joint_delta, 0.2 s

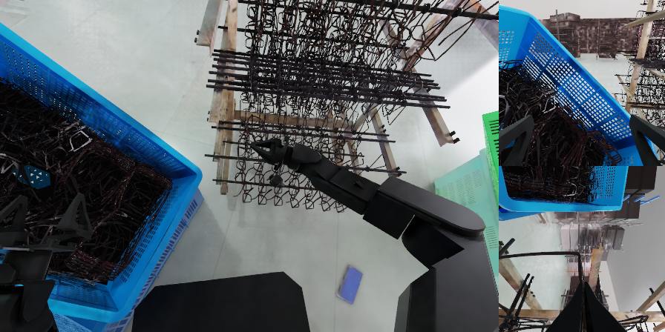R joints -61 45 89 -78 17 -24 -30, 528 -129 639, 40 92 0, -1 0 100, 1. L joints -8 -16 20 136 27 -3 -40, 361 297 733, 100 -4 2, -4 -100 1, 99. Camera 197 -37 1137, 46 -12 -88, -11 -99 8

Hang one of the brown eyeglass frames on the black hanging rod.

R529480504547508470487499
